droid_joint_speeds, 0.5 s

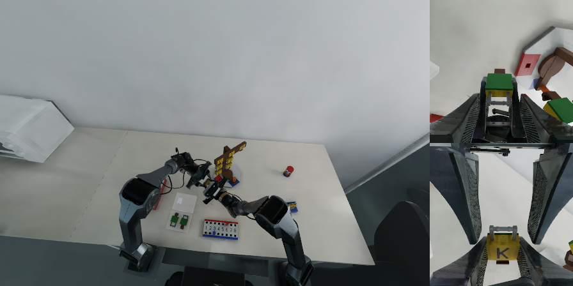R joints 49 126 -52 7 -46 -24, 352 77 66, 67 65 -36, 75 -58 33, 33. L joints -13 114 -72 -36 49 -46, 348 88 97, 4 -44 -90, 75 -58 32, 50. Camera -56 18 917, 63 4 -78, 10 -100 2

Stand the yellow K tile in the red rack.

[0.00, 0.00, 0.00, 0.00, 0.00, 0.00, 0.77, 0.00, 0.00, 0.00, 0.00, 0.00, 0.00, 0.50]
